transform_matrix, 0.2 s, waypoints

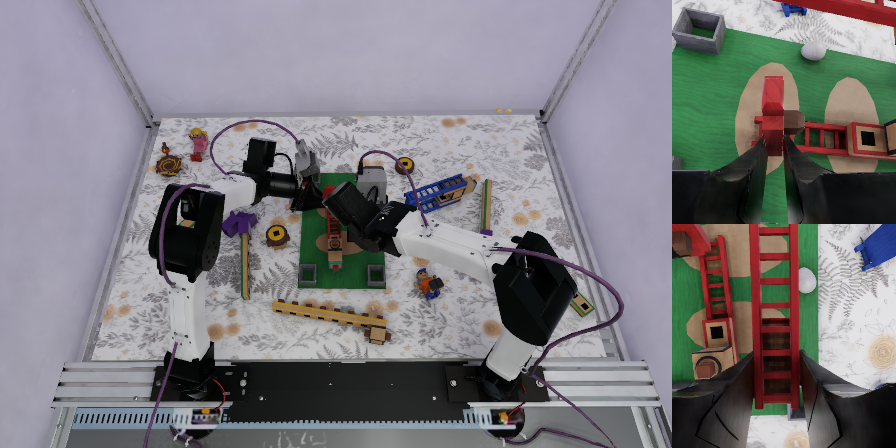R 313 -42 113, 70 -2 -71, -2 -100 1, 31. L 419 53 58, 8 -94 -33, -99 -12 12, 11. Camera -169 11 944, 51 1 -86, 1 -100 -1
right matrix: 0.709 -0.019 0.705 0.313 -0.008 -1.000 -0.018 -0.042 0.705 0.007 -0.709 0.113; gripper: 0.031
left matrix: 0.152 -0.985 0.076 0.419 -0.315 -0.121 -0.941 0.053 0.937 0.119 -0.329 0.058; gripper: 0.011

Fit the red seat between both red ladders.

right matrix: 0.692 -0.002 0.722 0.316 -0.009 -1.000 0.006 -0.037 0.722 -0.010 -0.692 0.111; gripper: 0.000
left matrix: 0.005 -1.000 0.029 0.425 -0.252 -0.029 -0.967 0.045 0.968 -0.002 -0.252 0.068; gripper: 0.000
